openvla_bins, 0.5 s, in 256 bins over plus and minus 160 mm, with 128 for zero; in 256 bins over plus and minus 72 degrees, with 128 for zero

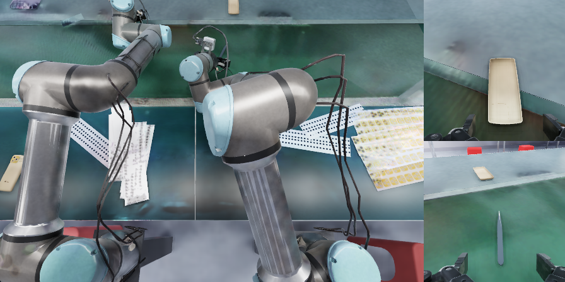R 21 -372 952, 30 -45 84, 93 34 -15, 88. L -394 -575 1042, -24 -24 94, 92 -36 15, 87. Camera 769, -1 -39 -92

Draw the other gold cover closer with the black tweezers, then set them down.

132 123 137 128 128 128 133 128 128 128 128 128 128 255
